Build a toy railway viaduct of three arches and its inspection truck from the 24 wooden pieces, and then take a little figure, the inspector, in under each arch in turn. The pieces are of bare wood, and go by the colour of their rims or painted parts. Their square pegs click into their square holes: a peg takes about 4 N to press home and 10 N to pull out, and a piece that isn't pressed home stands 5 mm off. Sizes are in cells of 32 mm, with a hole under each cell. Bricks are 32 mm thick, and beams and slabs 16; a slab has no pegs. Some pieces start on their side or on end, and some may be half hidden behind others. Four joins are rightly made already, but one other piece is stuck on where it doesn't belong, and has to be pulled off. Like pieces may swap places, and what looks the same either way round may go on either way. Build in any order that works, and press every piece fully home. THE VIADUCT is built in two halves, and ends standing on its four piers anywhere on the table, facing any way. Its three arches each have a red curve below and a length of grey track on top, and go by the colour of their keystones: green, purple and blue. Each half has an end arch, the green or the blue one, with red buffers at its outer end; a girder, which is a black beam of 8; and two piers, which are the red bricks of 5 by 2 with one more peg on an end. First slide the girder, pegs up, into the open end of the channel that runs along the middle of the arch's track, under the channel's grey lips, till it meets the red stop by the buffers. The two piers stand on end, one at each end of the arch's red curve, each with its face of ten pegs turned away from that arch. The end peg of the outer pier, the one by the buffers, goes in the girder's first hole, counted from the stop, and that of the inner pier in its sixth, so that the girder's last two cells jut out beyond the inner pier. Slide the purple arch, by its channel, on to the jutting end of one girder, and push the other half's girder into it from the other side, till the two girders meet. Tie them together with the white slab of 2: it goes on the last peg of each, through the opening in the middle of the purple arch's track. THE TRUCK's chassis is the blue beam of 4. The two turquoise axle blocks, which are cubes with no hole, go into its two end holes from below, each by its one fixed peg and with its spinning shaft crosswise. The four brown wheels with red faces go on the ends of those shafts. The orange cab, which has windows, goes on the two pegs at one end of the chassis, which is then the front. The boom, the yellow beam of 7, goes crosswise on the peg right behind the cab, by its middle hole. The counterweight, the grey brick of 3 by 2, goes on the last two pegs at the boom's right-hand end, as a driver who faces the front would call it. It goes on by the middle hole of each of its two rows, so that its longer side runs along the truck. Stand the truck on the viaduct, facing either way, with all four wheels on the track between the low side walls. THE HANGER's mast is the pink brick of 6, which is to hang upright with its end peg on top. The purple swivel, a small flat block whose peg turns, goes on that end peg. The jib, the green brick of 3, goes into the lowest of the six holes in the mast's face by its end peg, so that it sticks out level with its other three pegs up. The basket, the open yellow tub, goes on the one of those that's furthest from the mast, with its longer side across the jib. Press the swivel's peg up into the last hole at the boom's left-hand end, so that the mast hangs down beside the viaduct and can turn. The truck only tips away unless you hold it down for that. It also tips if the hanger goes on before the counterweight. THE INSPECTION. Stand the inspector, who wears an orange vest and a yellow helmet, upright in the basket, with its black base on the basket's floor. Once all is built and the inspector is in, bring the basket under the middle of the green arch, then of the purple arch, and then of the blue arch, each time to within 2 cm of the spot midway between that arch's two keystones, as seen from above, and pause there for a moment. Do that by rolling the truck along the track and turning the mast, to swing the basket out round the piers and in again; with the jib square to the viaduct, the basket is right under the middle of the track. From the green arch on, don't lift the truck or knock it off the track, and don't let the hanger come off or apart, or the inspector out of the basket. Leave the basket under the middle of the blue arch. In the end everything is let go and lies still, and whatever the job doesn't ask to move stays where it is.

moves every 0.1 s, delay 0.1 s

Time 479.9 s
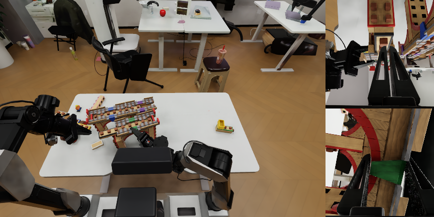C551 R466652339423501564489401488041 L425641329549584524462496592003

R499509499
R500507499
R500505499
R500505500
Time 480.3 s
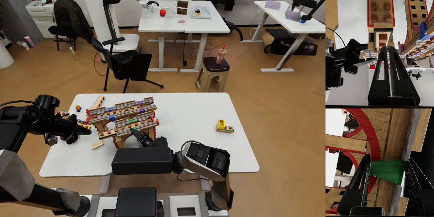C551 R466653338423501564488401488041 L425641329549584524462496592003

R500505500
R500505500
R501505500
R500503500
hold
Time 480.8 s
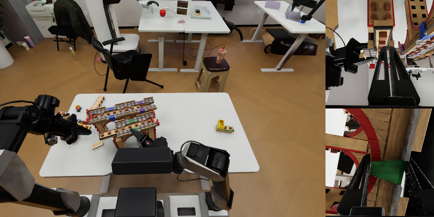C551 R466654338423502564487402488041 L425641329549584524462496592003

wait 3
R499501500
R499502500500500501490
R498504500
R498505499
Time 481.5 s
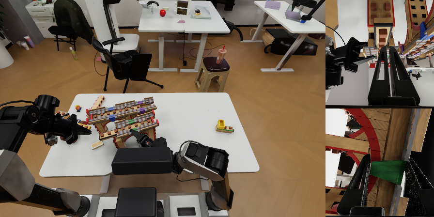C551 R466655338423502564487402488041 L425641329549584524462496592003

R498506499
R498505499499499501490
R499502500
hold
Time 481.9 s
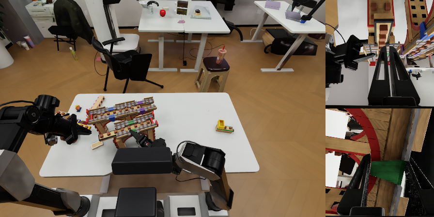C551 R465656338423502564488401489041 L425641329549584524462496592003

hold
hold
R501501500 L508501503499501501500
R501502500 L516501505
R501504500 L526501508498503501500
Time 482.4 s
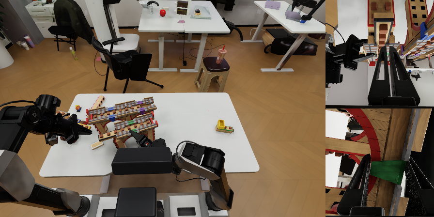C551 R465656338423502563488401489041 L427641329549584524461496592003

R501505501 L530502509498503501500
R501504501 L521502507499503501500
R501503501 L518501505499503501500
R501503500 L518501506
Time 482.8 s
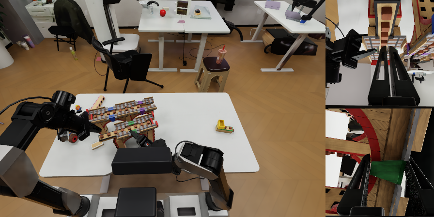C551 R465657338422502563489401489041 L435642332548585520464498593003

R500503500 L519502506499502501500
R500504500 L516502505
R500504500 L513501504
R501503501 L510500503499502500500
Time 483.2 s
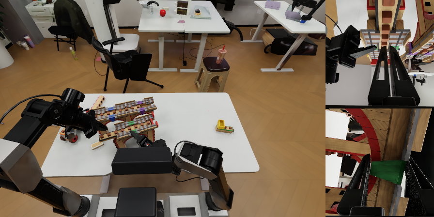C551 R465658338422502563489401489041 L441643334548586519464499593003

L509500503
R501501500 L509501503
L509502501
R500502500 L508501502499501501500
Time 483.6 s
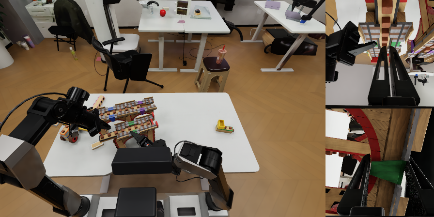C551 R465658338423502563489401489041 L444642335548586518466500594003

L505501502
L503501501
hold
hold
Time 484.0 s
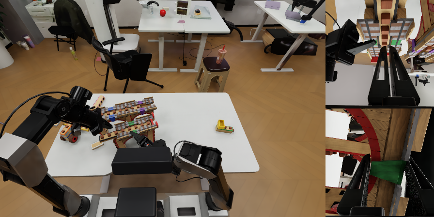C551 R465659338422502563489401489041 L446642336548586518466500594003

hold
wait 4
L503508501
L507516502
L509521501
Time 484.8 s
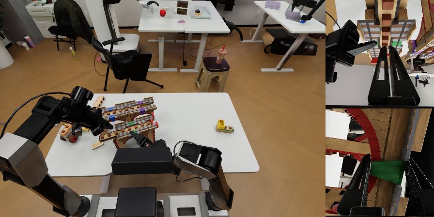C551 R465659338422502563489401489041 L447644337547586517466500594003

L508521501501501500500
L505516500
L501512499
R500502500 L497512497498500501500
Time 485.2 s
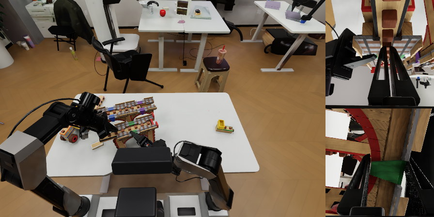C551 R465659338422502563489401489041 L450652337547586517467500594003

R500502500 L495513495496499503500
R500503500 L494514494495499504500
R500504500 L492518492494499505500
R500503500 L490520490493499506500
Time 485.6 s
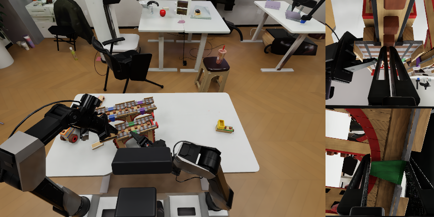C551 R465659338422502563489401489040 L449654337547587517466500594003

R500502500 L489523489491499507500
R500502500 L490522489491499507500
R500502500 L490522489491499507500
R500502500 L494514493494499504500
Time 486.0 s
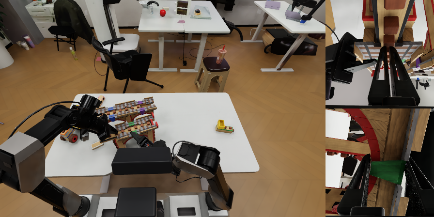C551 R465660338422501563489401489040 L449654337547587517466499594003

R500502500 L497507496496500502500
R500502500 L499503498498500501500
R500502500 L500499500499500500500
L501496501500501499500
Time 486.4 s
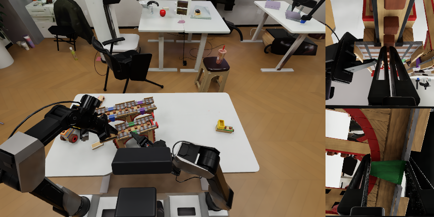C551 R465660338422501563489401489040 L449654337547587517466500594003

L503494502502501498500
L503495502
L501494502
L501492501
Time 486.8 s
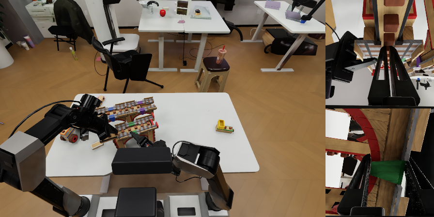C551 R465660338422501563489401489040 L449653337547587517467500594003

L500491501
L499493501
L500496501
hold
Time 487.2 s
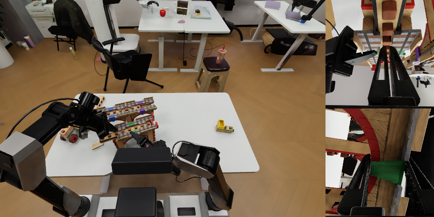C551 R465660338422501563489401488040 L450650337547586518467499594003

hold
hold
R499504499499500499519
R498506498499500498519
R498505499499500499516
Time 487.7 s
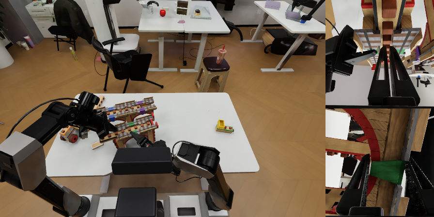C551 R465660338423501563489401489056 L450650337548586518467499594003

R499505499
R499503499
R501502501497500502500
R502502502494499505500
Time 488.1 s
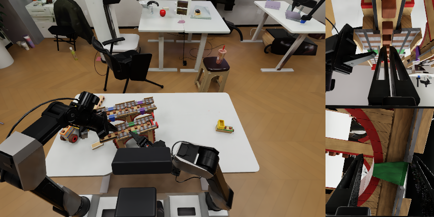C551 R465660338423502563489401490058 L450650337548586518467499594003

R502501503493499506500
R503502504493500505500
R503502503495500504500
R502502502496500503500
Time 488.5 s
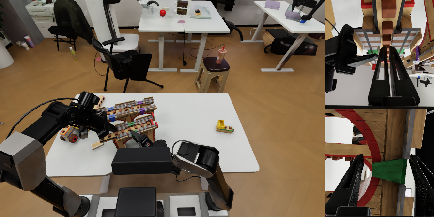C551 R465660339422501562497400497058 L450650337548586518467499594003

R502503502
R501503501
R501503501
R500503501
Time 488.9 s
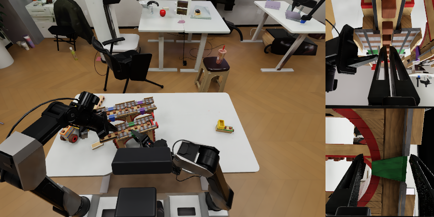C551 R466660339422501562499400500058 L450650337548586518467499594003

R500503500
R500502500
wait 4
R501500500 L498491499
R501499500 L496485499
L496483500
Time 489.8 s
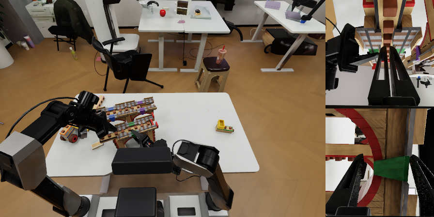C551 R466661339422501562499400500058 L449649337548586517467500595003

L498490500
R500499500501500501500 L498492500
R501498501 L498492500
L498492500
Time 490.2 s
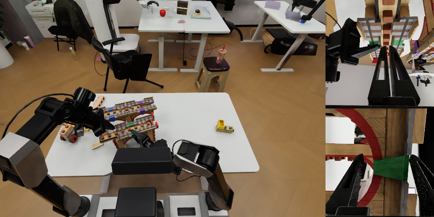C551 R466660339422500562499400500058 L448644337548586517467499594003

L498492500
L498493500
L499492500
L499494500
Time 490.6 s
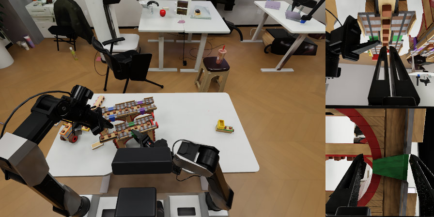C551 R466660339422500562499400500058 L447641336548586517467499594003

R500499500500500501460 L499497501
R500499500500500501460 L500499500
R500500500500500500460
R500501500500500500463
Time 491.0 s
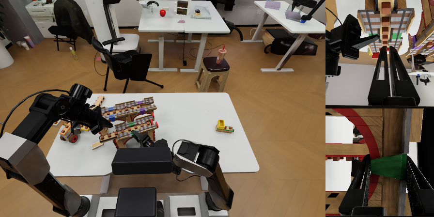C551 R466660339422500562500400500038 L447640336548586518467499594003

R500501500500500500463
R500501500500500500463
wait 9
R500497500 L499497502501499499500
R500492500 L499495503503499498500
R502486501 L499491505506500496500
